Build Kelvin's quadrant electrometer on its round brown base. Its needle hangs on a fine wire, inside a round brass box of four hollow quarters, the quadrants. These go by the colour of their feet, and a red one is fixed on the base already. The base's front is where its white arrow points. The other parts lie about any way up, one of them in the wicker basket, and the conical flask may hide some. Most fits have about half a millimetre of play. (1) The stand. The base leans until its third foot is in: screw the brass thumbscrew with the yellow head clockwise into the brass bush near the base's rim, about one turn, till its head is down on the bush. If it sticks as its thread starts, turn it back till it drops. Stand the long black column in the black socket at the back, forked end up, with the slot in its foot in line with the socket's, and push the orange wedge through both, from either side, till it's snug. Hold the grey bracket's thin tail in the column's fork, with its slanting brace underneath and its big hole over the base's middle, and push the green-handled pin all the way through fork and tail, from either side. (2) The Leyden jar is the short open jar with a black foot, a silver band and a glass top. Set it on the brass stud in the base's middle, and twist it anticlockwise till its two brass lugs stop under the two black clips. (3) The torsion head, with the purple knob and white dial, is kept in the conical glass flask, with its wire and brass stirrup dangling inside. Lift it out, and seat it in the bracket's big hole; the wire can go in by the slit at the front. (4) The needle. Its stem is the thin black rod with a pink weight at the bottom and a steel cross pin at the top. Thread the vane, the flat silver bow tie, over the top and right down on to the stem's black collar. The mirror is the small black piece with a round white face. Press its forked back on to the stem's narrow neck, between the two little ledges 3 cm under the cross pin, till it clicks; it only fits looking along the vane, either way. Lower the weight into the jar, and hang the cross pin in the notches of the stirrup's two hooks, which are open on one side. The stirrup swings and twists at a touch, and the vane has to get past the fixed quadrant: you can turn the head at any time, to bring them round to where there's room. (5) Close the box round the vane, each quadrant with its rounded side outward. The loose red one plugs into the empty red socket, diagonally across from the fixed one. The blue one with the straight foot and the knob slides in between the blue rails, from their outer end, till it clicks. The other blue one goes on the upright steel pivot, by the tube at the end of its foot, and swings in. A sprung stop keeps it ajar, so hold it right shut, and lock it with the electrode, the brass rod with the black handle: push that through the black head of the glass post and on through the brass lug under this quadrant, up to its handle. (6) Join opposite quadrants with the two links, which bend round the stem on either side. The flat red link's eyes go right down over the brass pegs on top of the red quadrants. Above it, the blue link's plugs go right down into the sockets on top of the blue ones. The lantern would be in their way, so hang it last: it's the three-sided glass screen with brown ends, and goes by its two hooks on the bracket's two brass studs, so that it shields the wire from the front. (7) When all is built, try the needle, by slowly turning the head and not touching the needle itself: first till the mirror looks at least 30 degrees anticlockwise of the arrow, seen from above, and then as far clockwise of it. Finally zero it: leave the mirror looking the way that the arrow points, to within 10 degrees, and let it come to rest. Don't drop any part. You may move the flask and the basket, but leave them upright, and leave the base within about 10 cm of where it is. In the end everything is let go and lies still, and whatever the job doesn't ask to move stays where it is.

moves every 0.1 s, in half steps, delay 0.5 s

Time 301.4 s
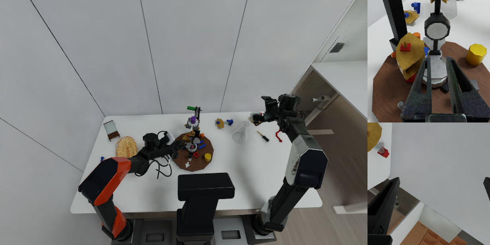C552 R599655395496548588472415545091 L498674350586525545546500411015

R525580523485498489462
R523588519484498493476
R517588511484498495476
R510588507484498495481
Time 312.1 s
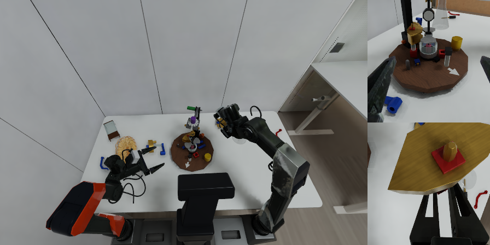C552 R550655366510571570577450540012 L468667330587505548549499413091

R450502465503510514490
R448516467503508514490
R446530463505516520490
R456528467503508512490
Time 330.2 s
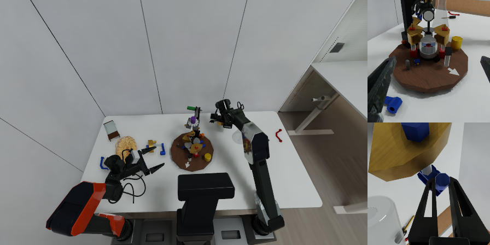C552 R564693405530574560513435575014 L468667330587505548549499413091

R500492500
R500496500
hold
hold
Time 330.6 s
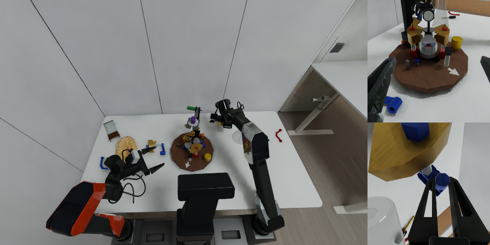C552 R563693405530574560513435575014 L468667330587505548549499413091

hold
hold
R494490472497498510490 L506492502498500506500
R489478445495496520490 L510484505495500512500
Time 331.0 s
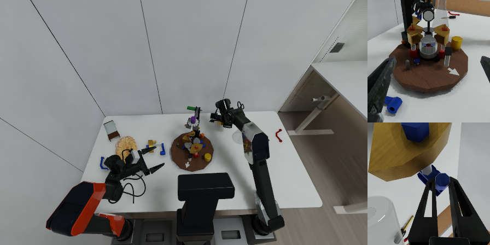C552 R563692405530574561513434574014 L468667330587505548549499413091

R490462433497496524490 L512470505497500510500
R488446435503496526490 L512466505497500510500
R486446431500496528490 L512470505495502512500
R487454437501496524490 L510470503495502510500
R481462447498496528490 L506480502
R471472450496494534490 L504490500
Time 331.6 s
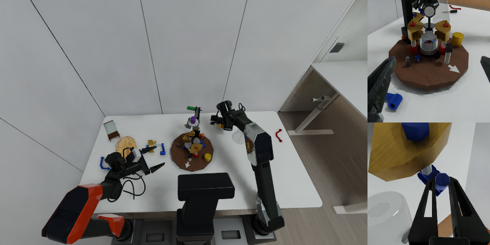C552 R562693399523579557515439578014 L469667331587511549549498413091

R470482458494494536490
R476488469492494536490
R475492477490494533490
R473498480490494533490
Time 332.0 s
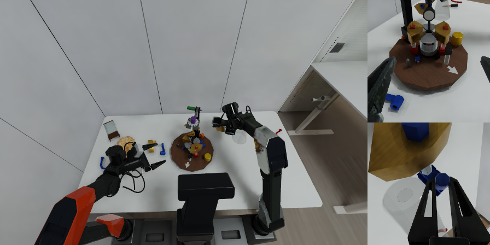C552 R558687387506583556522444580014 L470662332586519548549498413091

R469504482488494533490
R469508482486494533490
R467510484486494533490
R465514484486494533490
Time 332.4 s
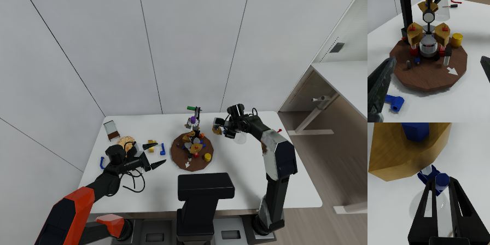C552 R551684379482584551530455584014 L471662332586519548549499413091

R465514484486492533490
R465514482484492533490
R465516484482492533490
R465518484482490533490
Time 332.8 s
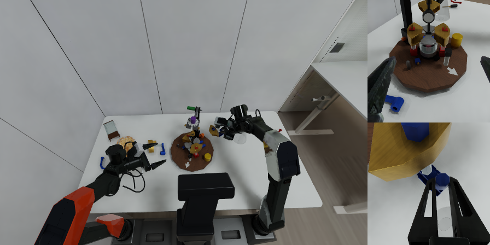C552 R545684375460581543533470589014 L471661332586519548549499413091

R480518491487496519490
R484522493487498513490
R480520491489496515490
R480520491489494515490
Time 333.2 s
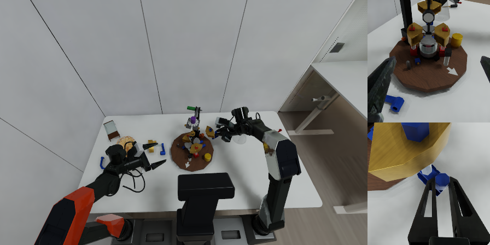C552 R538685372441573534533483593014 L471661332586519548549499413091

R488524491492496508490
R494524496494500504490
R496524496
R494522496
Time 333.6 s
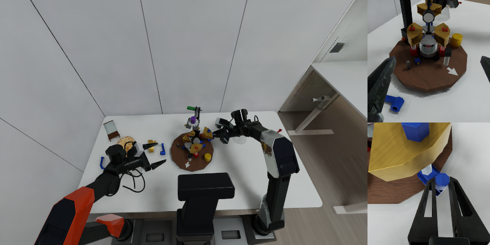C552 R533686370428564526530495595014 L471661332586519548549499413091

R494522496
R494520496
R494516496
R494510496
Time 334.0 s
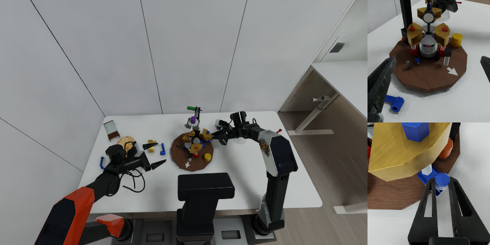C552 R531689369424561523528499596014 L471661332586519548549499413091

R494506496
R494506496
R494506496
R496506496
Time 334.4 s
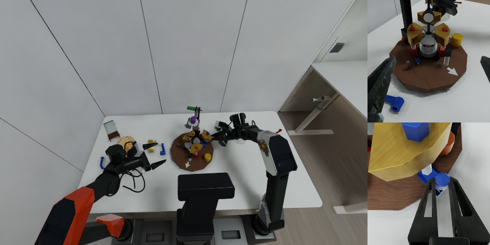C552 R531692369424561523529499596014 L471661332586519548549499413091

R496504498
R498504498
hold
hold
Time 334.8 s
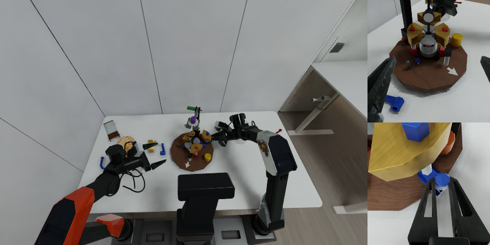C552 R531692369424561523529500596014 L471661332586519548549499413091

hold
R498500498
R496500498
R494500496
R492500494
R490500493
R488500491
R488500491
R488500491
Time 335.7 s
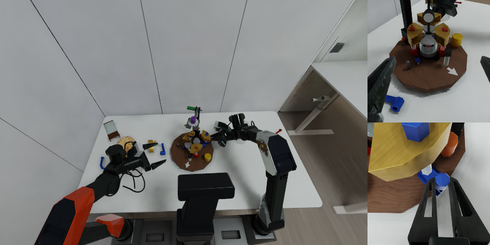C552 R530692369424561522528501596014 L471661332586519548549499413091

R494500494
R498502496
hold
hold
